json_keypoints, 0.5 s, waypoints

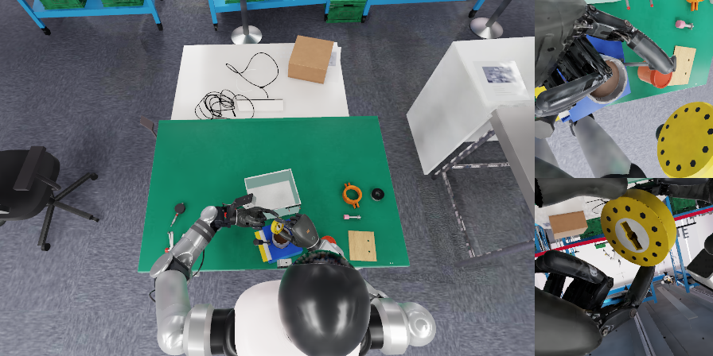R 311 17 293, 54 74 -40, 43 17 89, 56, tips 36 124 124, 46 157 149, 30 99 79, 7 105 80, -18 110 73. L 346 60 286, -71 -66 23, -40 66 64, 86, tips 93 -90 128, 95 -163 139, 48 -91 76, 27 -99 79, 11 -103 74. Camera 51 53 1287, 42 0 -91, -4 -100 -2
{"right": {"points": [246.7, -71.6, 341.4, 294.8, 11.1, 259.8, 327.5, 23.6, 326.8], "thumb": [35.5, 123.7, 123.6], "index": [46.5, 157.1, 149.1], "middle": [29.9, 99.1, 79.4], "ring": [6.7, 105.3, 80.1], "little": [-18.3, 110.3, 73.1]}, "left": {"points": [431.4, 138.9, 257.7, 324.5, 94.4, 319.5, 366.7, 24.9, 251.5], "thumb": [93.3, -90.4, 127.6], "index": [94.8, -162.6, 138.7], "middle": [47.6, -91.2, 75.6], "ring": [27.3, -98.9, 79.3], "little": [11.0, -103.4, 74.3]}}

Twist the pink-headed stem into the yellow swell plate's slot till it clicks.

{"right": {"points": [246.4, -72.2, 342.0, 304.6, 14.2, 280.4, 318.0, 19.3, 308.2], "thumb": [35.6, 123.6, 123.7], "index": [46.5, 157.0, 149.1]}, "left": {"points": [404.5, 116.2, 264.9, 297.1, 72.5, 328.4, 341.4, 0.3, 256.4], "thumb": [93.2, -90.7, 127.5], "index": [94.8, -162.3, 138.8]}}
